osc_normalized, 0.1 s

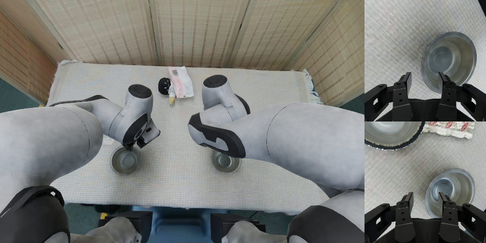R 390 -145 100, -23 -19 -95, -66 -69 30, 40. L 356 211 84, -24 23 -94, -69 64 33, 43. Camera 143 7 875, 38 1 -92, 3 -100 1

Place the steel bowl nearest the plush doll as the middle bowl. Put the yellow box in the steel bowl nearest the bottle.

[0.033, -0.023, 0.003, 0.035, -0.001, 0.075, 0.06, 0.031, 0.047, 0.018, -0.032, 0.020, -0.063, -0.96]
